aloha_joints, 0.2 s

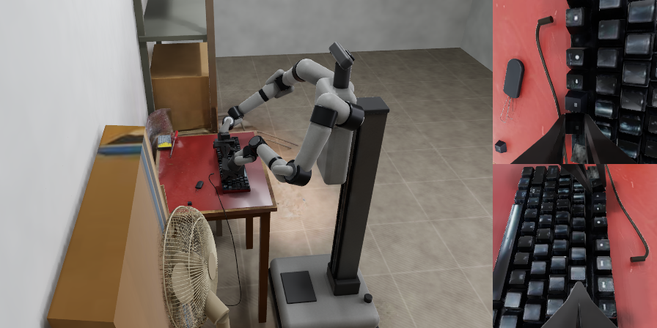R joints -25 56 -43 -75 20 -25 -66, 418 -214 46, -2 78 -63, 100 4 2, 0. L joints -27 17 -68 -104 -28 63 -33, 432 -78 45, 42 -24 -88, -91 -3 -42, 16. Camera 509 1584 1260, -8 -82 -56, -99 10 0
[-0.478, 0.292, -1.191, -1.812, -0.491, 1.091, -0.581, 0.18, -0.444, 0.972, -0.743, -1.304, 0.346, -0.441, -1.154, 0.00]

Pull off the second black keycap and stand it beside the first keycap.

[-0.426, 0.317, -1.238, -1.842, -0.580, 1.093, -0.422, 0.00, -0.437, 0.975, -0.760, -1.305, 0.330, -0.414, -1.134, 0.00]
